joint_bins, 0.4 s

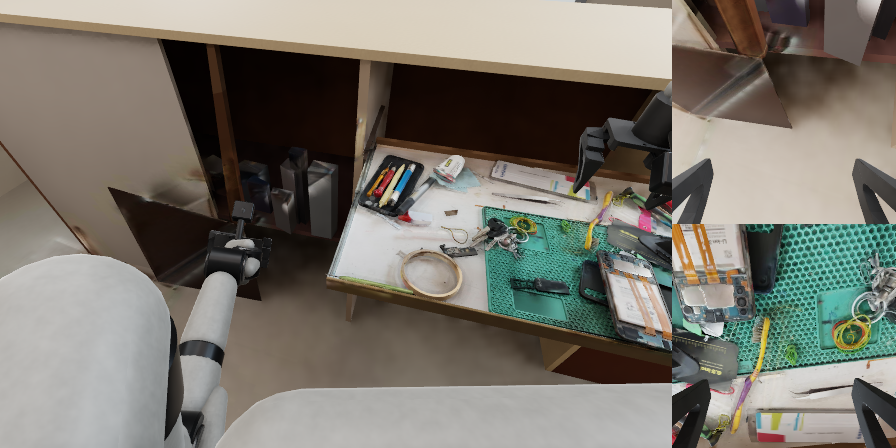R joints -90 68 -82 -78 -16 -65 -62, 421 -345 116, 0 1 -100, 40 92 0, 89. L joints 5 13 0 -97 -1 40 0, 598 273 -195, 75 13 -65, -1 -98 -21, 89. Torso joints 478. Base. Camera 63 60 419, 70 -2 -71, -2 -100 1

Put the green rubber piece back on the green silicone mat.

done
